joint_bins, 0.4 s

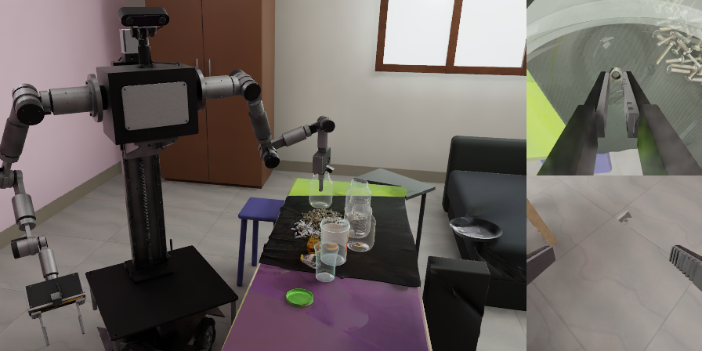R joints 72 -70 -96 -75 24 5 -3, 393 -394 -48, 77 2 -64, 1 -100 -1, 92. L joints -75 -68 13 -93 -22 110 30, 84 756 85, 1 1 -100, 64 -77 0, 10. Torso joints 511. Base. Camera 1652 -445 860, -82 47 -34, 50 87 0

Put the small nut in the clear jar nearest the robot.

128 128 128 128 128 128 128 255 128 128 129 128 129 128 128 65 128 128 128 128
